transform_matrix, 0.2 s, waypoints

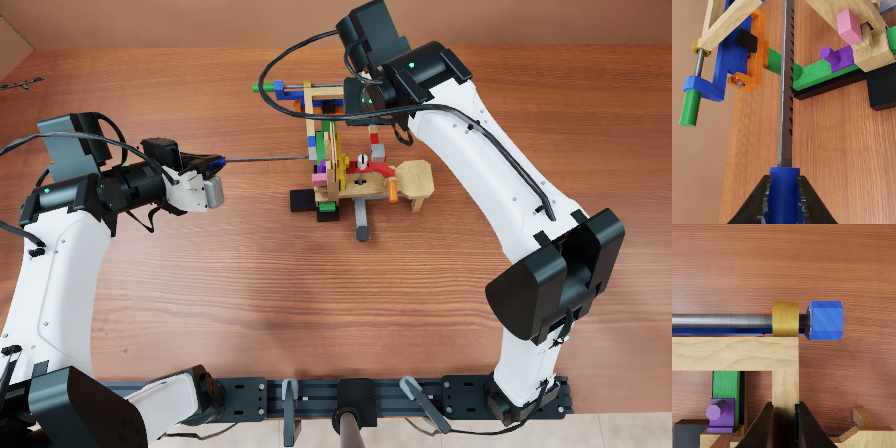R 455 -32 204, 48 6 -87, 6 -100 -3, 12. L 353 216 209, 53 -65 -54, -72 -2 -69, 13. Camera 62 30 787, 31 0 -95, -1 -100 0
right matrix: 0.874 0.056 0.482 0.455 0.033 -0.998 0.057 -0.032 0.484 -0.034 -0.874 0.204; gripper: 0.012
left matrix: -0.441 -0.721 0.535 0.353 -0.760 -0.018 -0.650 0.216 0.478 -0.693 -0.540 0.209; gripper: 0.013

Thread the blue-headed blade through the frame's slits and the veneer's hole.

right matrix: 0.875 0.055 0.480 0.454 0.030 -0.998 0.058 -0.030 0.483 -0.037 -0.875 0.204; gripper: 0.000
left matrix: -0.438 -0.717 0.543 0.355 -0.764 -0.021 -0.645 0.210 0.473 -0.697 -0.539 0.212; gripper: 0.000
